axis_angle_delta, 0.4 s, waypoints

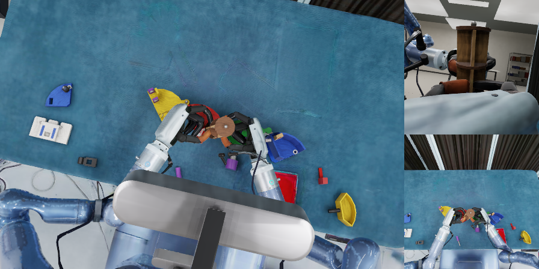R 401 -7 221, -8 96 25, 99 5 14, 4, tips 5 105 100, -7 112 129, -13 79 74, -29 85 66, -47 88 59. L 397 9 239, 8 -100 -6, 99 7 13, 3, tips -4 106 103, 14 114 130, 23 76 92, 36 81 76, 55 87 71. Camera 216 -5 1103, 18 4 -98, 23 -97 0

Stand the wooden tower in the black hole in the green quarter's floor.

right position: -0.1 -0.1 0.0; rotation: -0.16 -0.67 -0.73 0.1; gripper: 0.0; index: 0.0 0.1 0.0; little: 0.0 0.0 0.0
left position: 0.1 0.1 0.0; gripper: 2.3; thumb: 0.1 -0.2 0.5; index: 0.0 0.7 0.3; middle: 0.0 0.0 0.0
